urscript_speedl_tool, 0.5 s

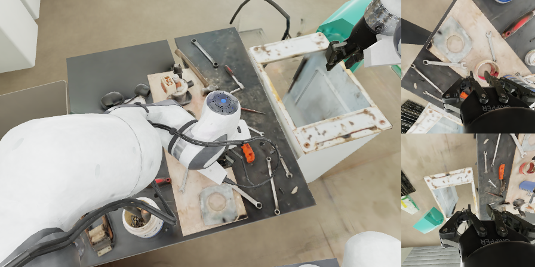R 376 508 473, -1 99 17, -99 1 -12, 49. L 39 762 291, -2 100 -1, -84 -1 55, 39. Camera 843, 0 89 46, 100 0 0

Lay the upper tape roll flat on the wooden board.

speedl(in_tool([0.000, 0.000, 0.000, 0.00, 0.00, 0.00]), a=5) # right
rq_move(117) # right
speedl(in_tool([0.001, 0.001, 0.026, 0.00, 0.00, 0.00]), a=5) # left
rq_move(144) # left
